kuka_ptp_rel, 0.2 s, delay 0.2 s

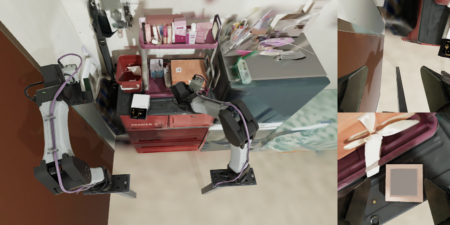R joints 35 111 72 -17 46 53, 422 -130 60, 73 -37 -58, -50 -86 -8, 87. L joints 16 79 82 -54 7 8, 327 380 234, 63 6 -78, 9 -100 0, 86. Camera -122 24 923, 47 -3 -88, -5 -100 1

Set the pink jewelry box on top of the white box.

R: PTP_REL {A1 -0.03, A2 0.10, A3 -0.01, A4 0.11, A5 -0.03, A6 -0.06}
L: GRIP(86.6)
